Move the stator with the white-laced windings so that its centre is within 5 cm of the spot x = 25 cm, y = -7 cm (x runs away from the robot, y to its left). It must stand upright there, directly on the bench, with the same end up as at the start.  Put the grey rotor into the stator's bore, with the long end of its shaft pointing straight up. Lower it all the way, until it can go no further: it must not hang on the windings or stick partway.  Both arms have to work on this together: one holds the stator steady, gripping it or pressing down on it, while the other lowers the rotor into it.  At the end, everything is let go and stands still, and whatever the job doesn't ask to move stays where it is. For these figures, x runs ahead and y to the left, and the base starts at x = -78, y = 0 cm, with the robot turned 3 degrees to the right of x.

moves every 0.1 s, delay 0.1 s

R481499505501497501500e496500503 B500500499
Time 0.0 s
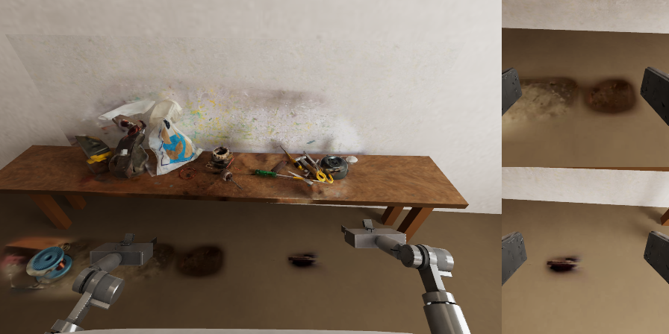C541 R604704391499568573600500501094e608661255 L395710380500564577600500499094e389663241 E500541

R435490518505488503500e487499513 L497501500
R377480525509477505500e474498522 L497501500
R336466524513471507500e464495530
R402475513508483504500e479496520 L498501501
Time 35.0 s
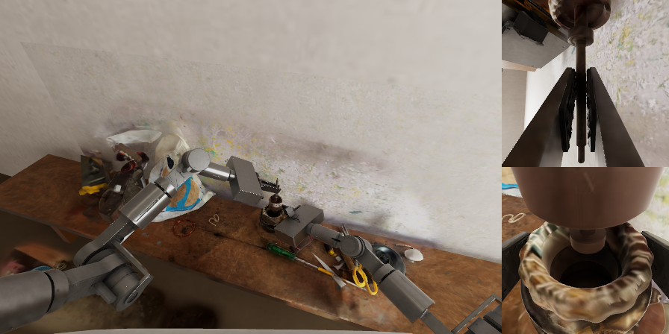C541 R522687398437537568573501568079e618652280 L527654395584550518479501598007e420624314 E500541

L499503501
L499502501
L501502500
L501503500e492497504
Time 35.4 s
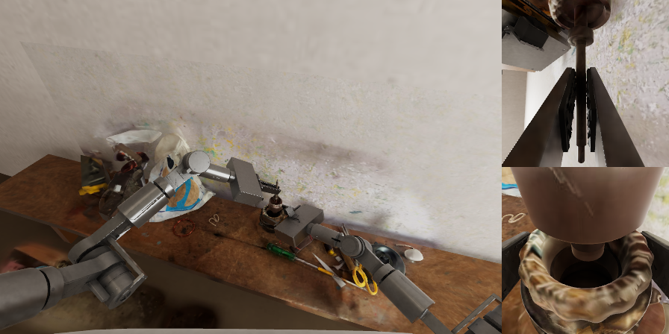C541 R522687398437537568573501568079e618652280 L526655395584551518479500598007e417623316 E500541

L501503500e490496505
L500502500
L500502500
L500502500
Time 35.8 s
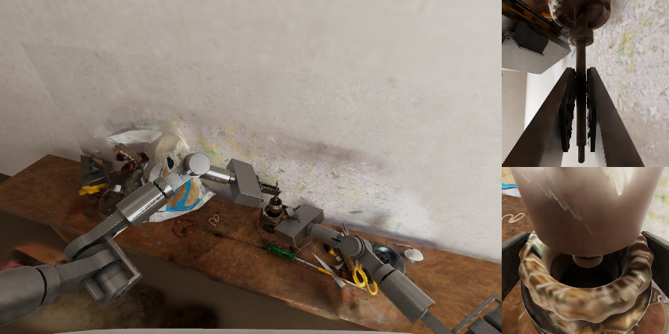C541 R522687398437537568573501568079e618652280 L527657395584551518479500598007e415623317 E500541

L500503500
L501503500e494496504
L501502500e493495505
hold
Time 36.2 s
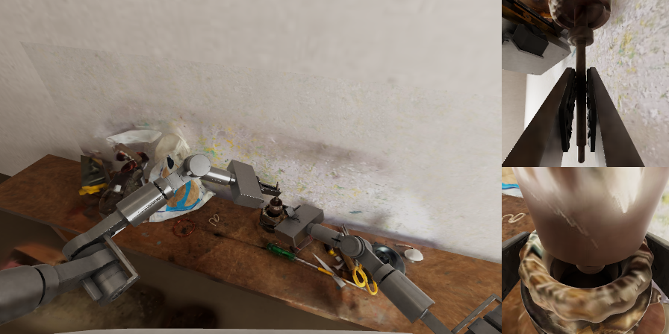C541 R522687398437537568573501568079e618652280 L527658395584551518479500598007e414622317 E500541

hold
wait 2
L499502502
L498504504
L497505504
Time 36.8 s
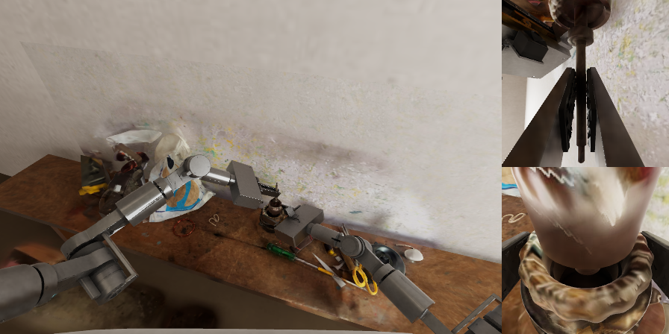C541 R522687398437537568573501568079e618652280 L526659396584551518479500598007e413622318 E500541

L497504503
L499504501
L500504501e495496504
L500504500e494495504
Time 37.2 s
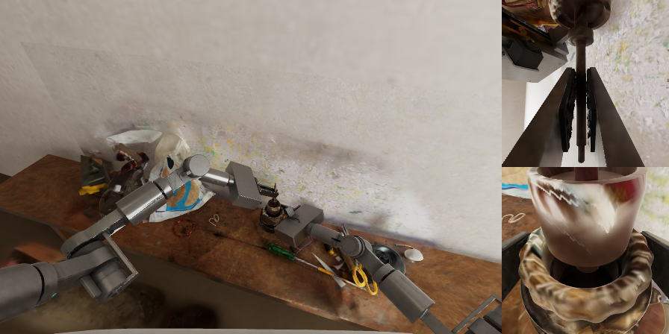C541 R522687398437537568573501568079e618652280 L526660397584550518478501598007e413621318 E500541

L499504500
L500504501
L500503500
L500503500
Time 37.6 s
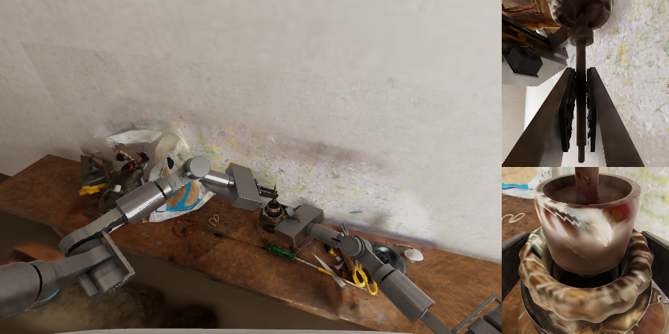C541 R522687398437537568573501568079e618652280 L525662397584551518479500598007e412620319 E500541

L500504500
L500504500
L500503500e496496503
L500503500e496496504
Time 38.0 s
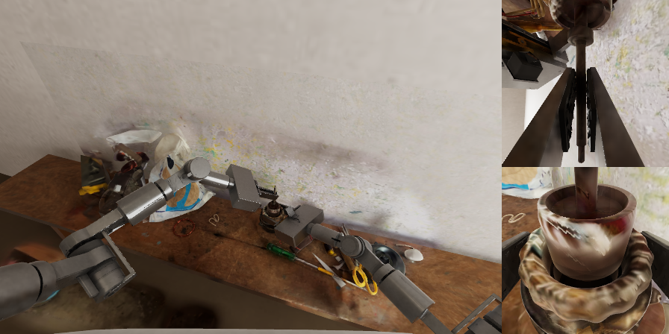C541 R522687398437537568573501568079e618652280 L526663397584550518478501598007e412621319 E500541

L500503500
L500503500
L500504500
L500502500
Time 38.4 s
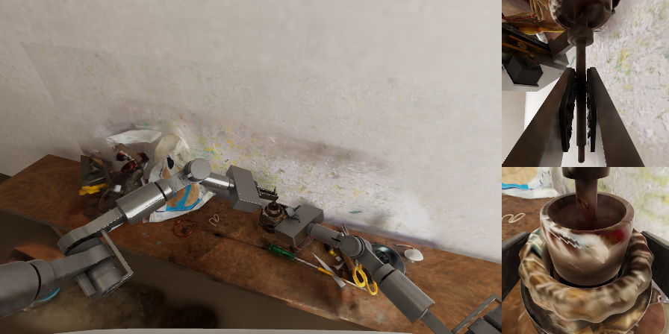C541 R522687398437537568573501568079e618652280 L525665397584551518479500598007e412620319 E500541

hold
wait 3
L499502500
L499503500
L500503500
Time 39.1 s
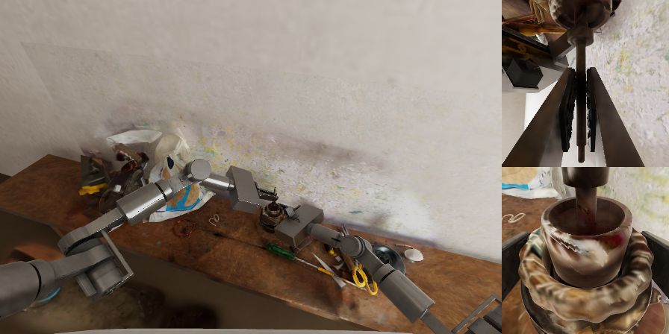C541 R522687398437537568573501568079e618652280 L525666397584551518479500598007e412620319 E500541

L500503500
L500503500
L500503500
L500503500
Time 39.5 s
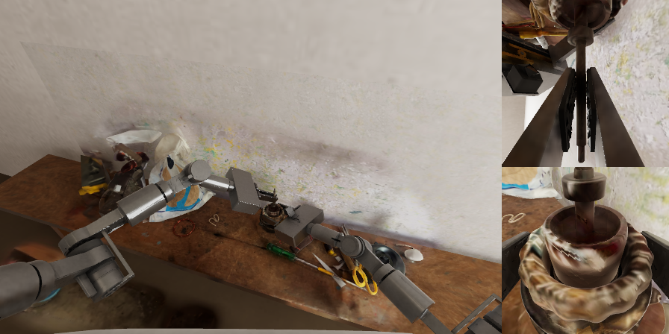C541 R522687398437537568573501568079e618652280 L525667397584551518479500598007e412620319 E500541

L500503500e497496503
L500503500e497496503
L500503500
L500504500
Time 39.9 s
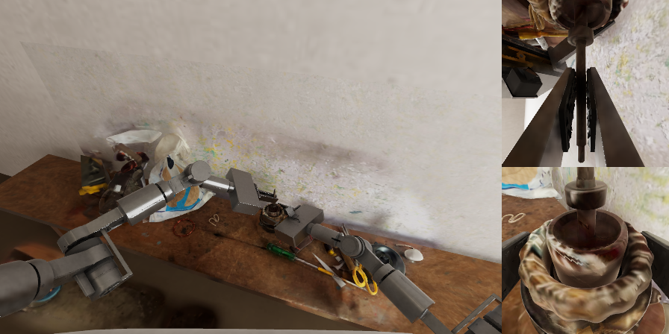C541 R522687398437537568573501568079e618652280 L525668397584551518479500598007e412620319 E500541

L500504500
L500503499
L500504499
L500505500
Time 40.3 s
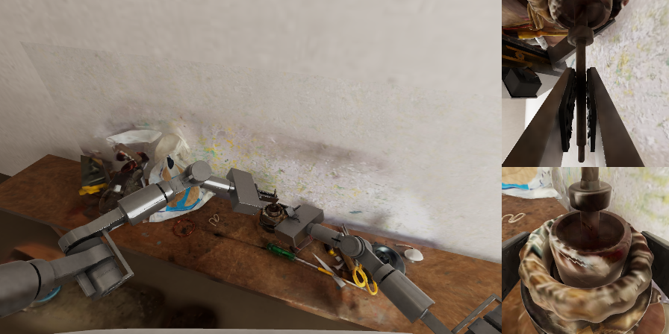C541 R522687398437537568573501568079e618652280 L526668397585550518479500598007e412620319 E500541

L500500500
L500500500
L500502500
hold
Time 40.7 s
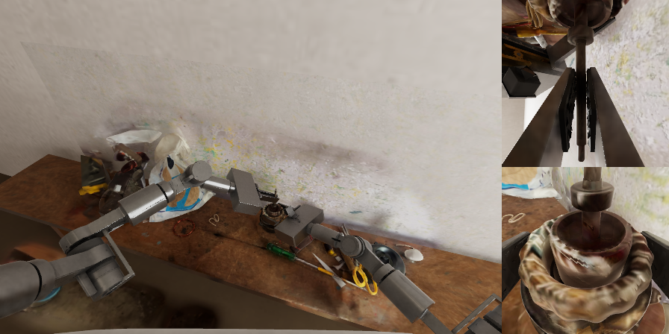C541 R522687398437537568573501568079e618652280 L526668397585550518479500598007e412620319 E500541

L499495499
L498490498
L498494499
hold
hold
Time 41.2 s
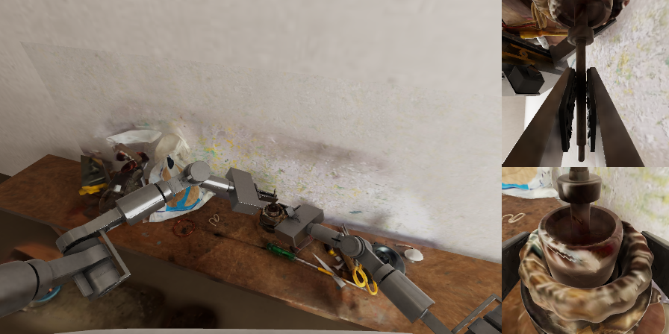C541 R522687398437537568573501568079e618652280 L525667396584551518479500598007e411620319 E500541

hold
L501501501
L502502503
L502501503
hold
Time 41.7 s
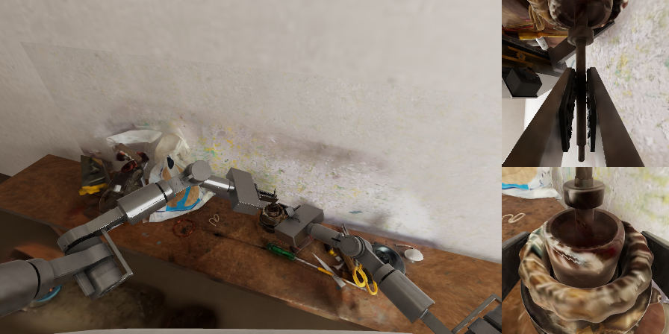C541 R522687398437537568573501568079e618652280 L525668397584551518479500598007e412619320 E500541

L501502500
L500504500
L500503500
L500503500
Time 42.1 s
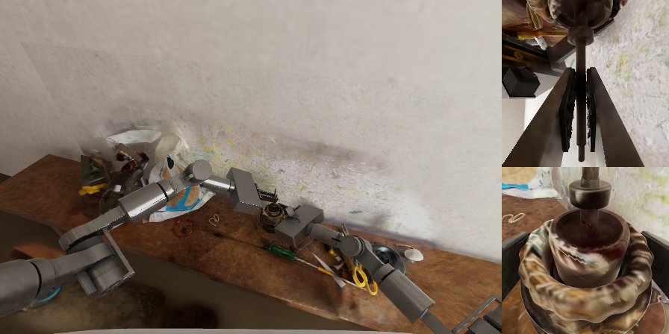C541 R522687398437537568573501568079e618652280 L526668397584551518479500598007e412619320 E500541

L500504500e498497503
L500503500e497496503
L500500500
L500500500
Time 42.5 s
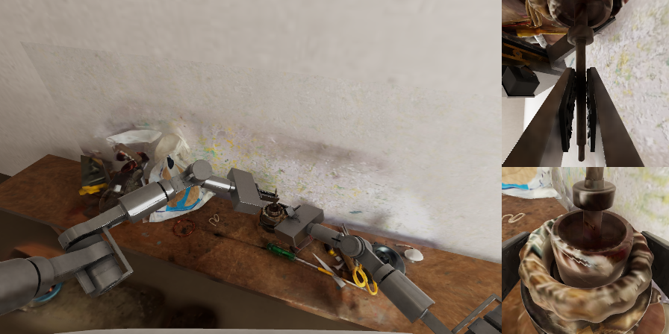C541 R522687398437537568573501568079e618652280 L526668397585550518478501598007e412618320 E500541

hold
hold
L499495499
L499489499
L499494500
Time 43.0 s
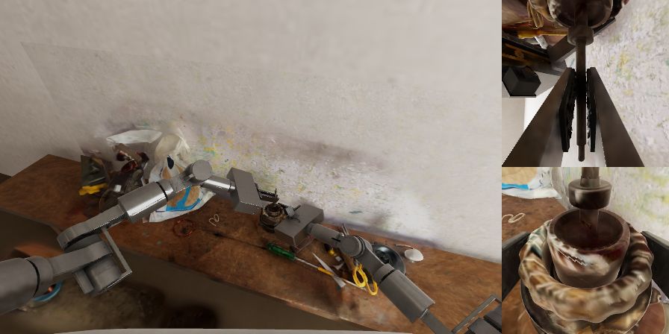C541 R522687398437537568573501568079e618652280 L525667397584551518479500598007e411618321 E500541

hold
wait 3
L500501499
L501502498
L501502499
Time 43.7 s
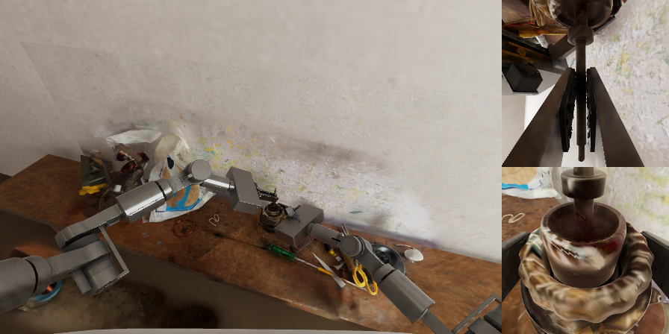C541 R522687398437537568573501568079e618652280 L526667397584551518479500598007e410618321 E500541

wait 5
L500501500
L501502500
L500503500
L500503500
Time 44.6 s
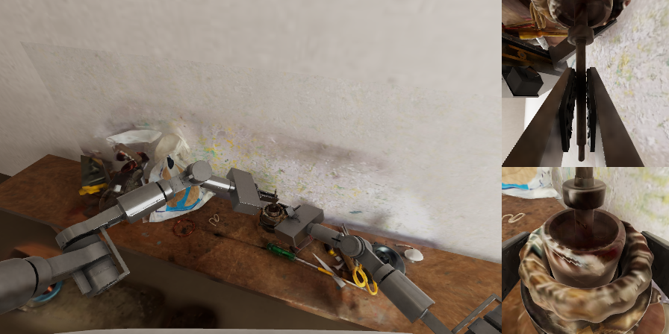C541 R522687398437537568573501568079e618652280 L526668396584551518479500598007e411618321 E500541

L500503500
L501503500
L500503500
L500502500
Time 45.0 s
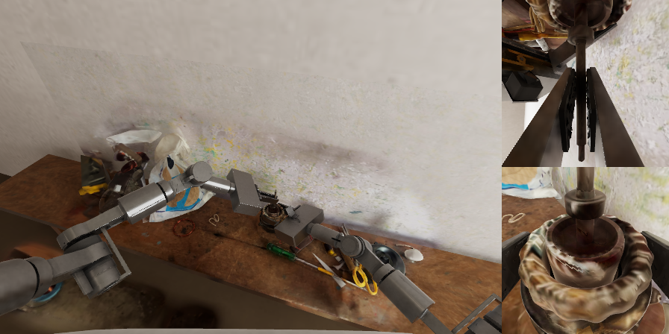C541 R522687398437537568573501568079e618652280 L526669396584551518479500598007e411618320 E500541

L500503500
L500504500
L500503500e498497502
L500502500e498497503
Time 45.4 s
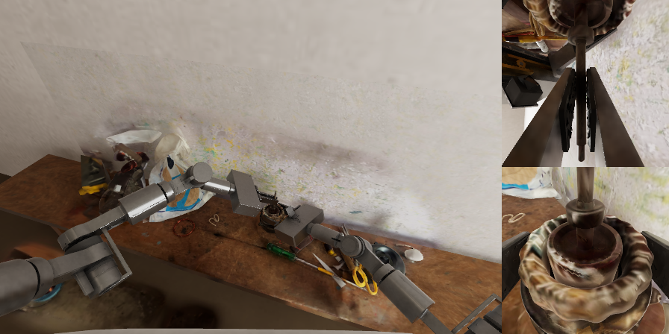C541 R522687398437537568573501568079e618652280 L526670397584551518478501598007e412618320 E500541

L500503500
L500504500
L500503500
L501503500
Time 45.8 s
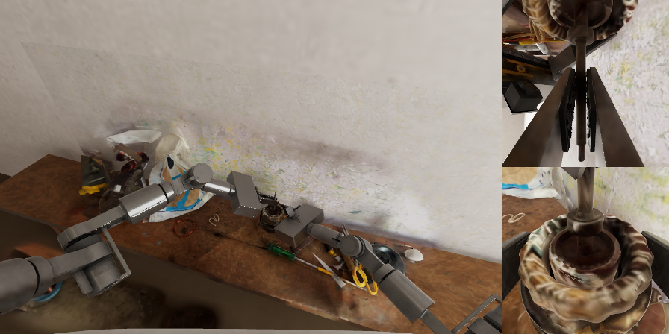C541 R522687398437537568573501568079e618652280 L526671397584551518479500598007e412618321 E500541

L500504500
L500503500
L500503500
L500503499
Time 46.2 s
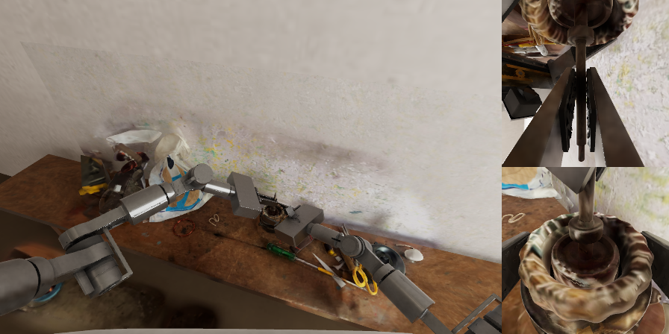C541 R522687398437537568573501568079e618652280 L526673397584551518479500598007e412618320 E500541

L500503499
L500504500
L500503500
L501503500
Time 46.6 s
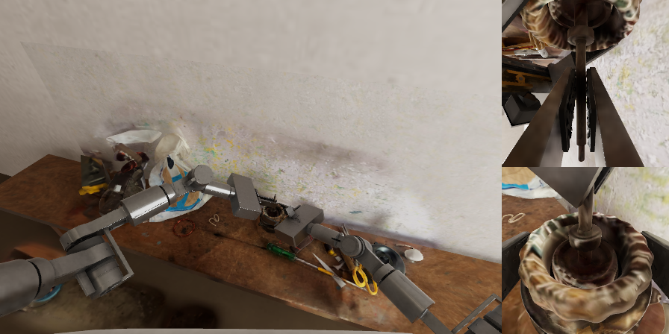C541 R522687398437537568573501568079e618652280 L526674396584551518479500598007e413619320 E500541

L500504500
L500503500
L500503500e499496503
L500504500e499496503
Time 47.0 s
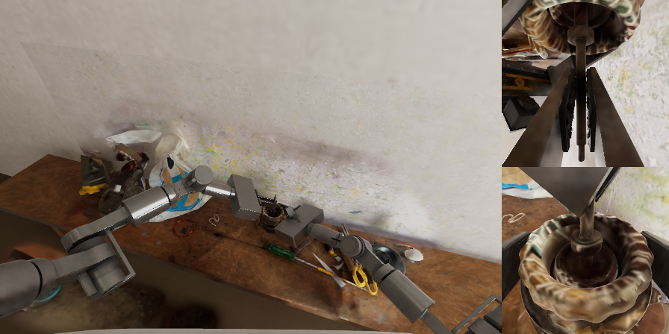C541 R522687398437537568573501568079e618652280 L526675397584550518478501598007e413618320 E500541

L500504500
L500503500
L500500500
L500500500
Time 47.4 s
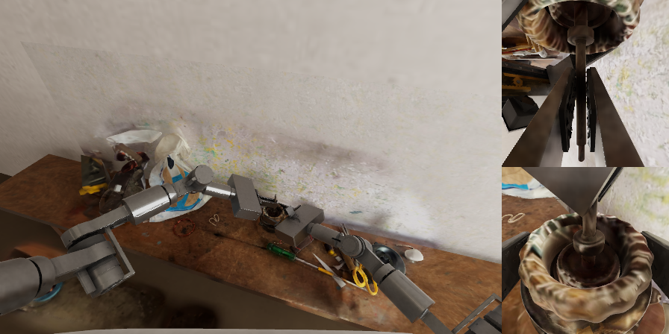C541 R522687398437537568573501568079e618652280 L526675397585550518479500598007e413617321 E500541

hold
hold
R500500500500500500515 L500501500500500500535
R500500500500500500515 L500500500500500500535
R499500500500500500509 L500500500500500500520
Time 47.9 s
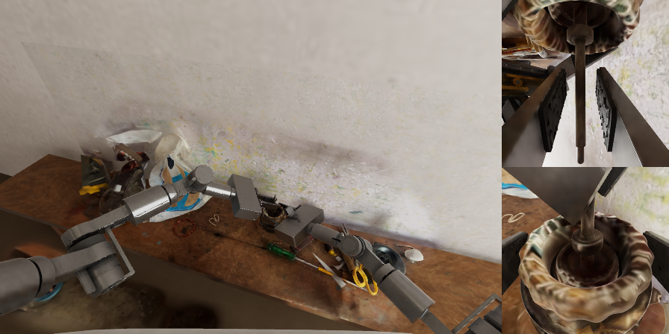C541 R522687398437538568573501568095e618652279 L526675397585550518479500598042e413618321 E500541

hold
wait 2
R509490491 L486491497500500500505
R517480482 L473481494500500500505
R521479480 L467480494500500500506
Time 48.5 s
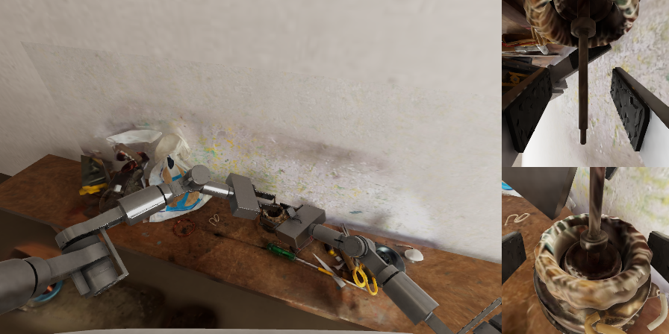C541 R525683394437538568573501568095e621653276 L521670396585550519478501598046e406619320 E500541

R521479480 L467480493500500500505
R520479479 L468480493501500501506e466508492
R520478479 L468480494501500501505e470508490
R512489489 L481491497
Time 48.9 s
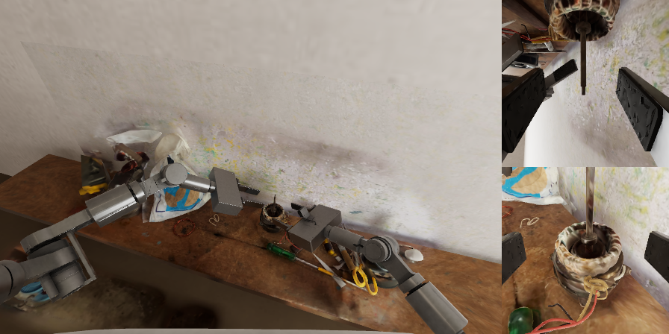C541 R533673385437538567573501568095e628654269 L508661392585550518479500598055e391620319 E500541

R504499498 L495499500
hold
hold
hold
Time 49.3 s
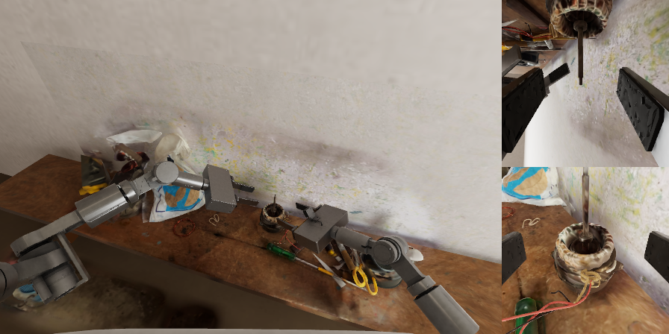C541 R535672385437538568573500568095e631654267 L506660393585550519478500598055e388620318 E500541

hold
hold
hold
hold
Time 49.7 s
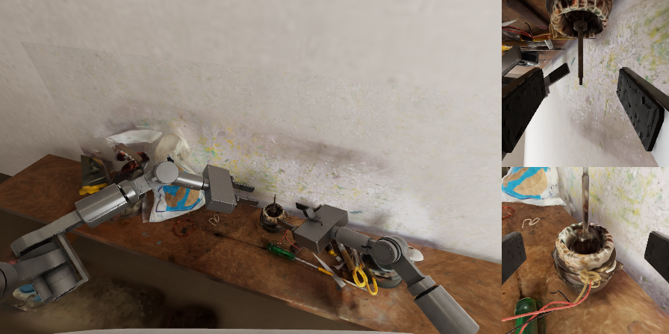C541 R535672385437538568573500568095e631654267 L506660393585550519478500598055e388620318 E500541

hold
hold
hold
hold
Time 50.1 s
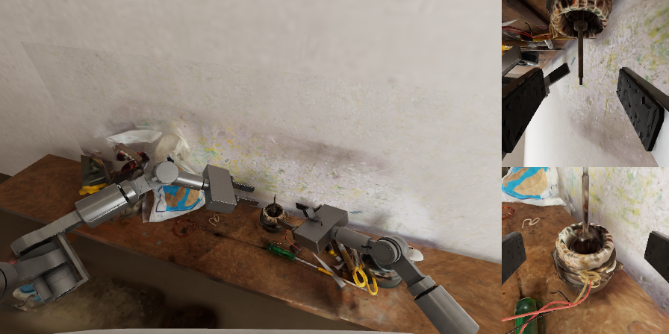C541 R535672385437538568573500568095e631654267 L506660393585550519478500598055e388620318 E500541

hold
hold
hold
hold
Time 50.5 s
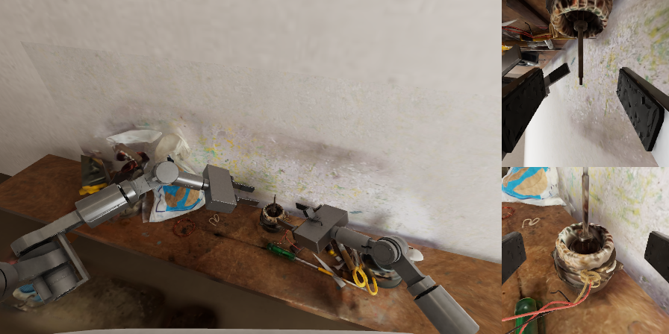C541 R535672385437538568573500568095e631654267 L506660393585550519478500598055e388620318 E500541

done
